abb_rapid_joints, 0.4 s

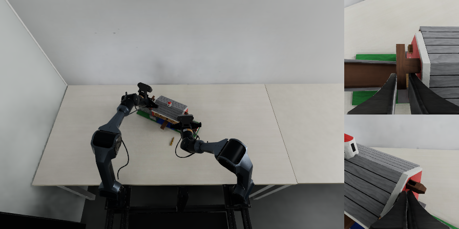R joints 54 108 -52 72 -48 -38, 389 -50 147, 94 3 -35, 3 -100 0, 0. L joints -13 112 -86 -20 35 27, 490 146 155, 53 -31 -79, -47 -88 3, 13. Camera -170 17 1070, 53 0 -85, -1 -100 -1
T_ROB_R: MoveAbsJ [54.5,108.0,-52.0,71.7,-48.3,-37.9], vmax, fine, tool0;
T_ROB_R: g_MoveTo 0.0;
T_ROB_L: MoveAbsJ [-13.0,111.9,-85.7,-20.0,34.6,27.0], vmax, fine, tool0;
T_ROB_L: g_MoveTo 13.5;

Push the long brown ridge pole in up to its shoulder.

T_ROB_R: MoveAbsJ [53.6,106.3,-49.2,69.5,-47.8,-36.2], vmax, fine, tool0;
T_ROB_L: MoveAbsJ [-12.9,110.8,-86.3,-19.0,36.2,25.9], vmax, fine, tool0;
T_ROB_L: g_MoveTo 12.8;
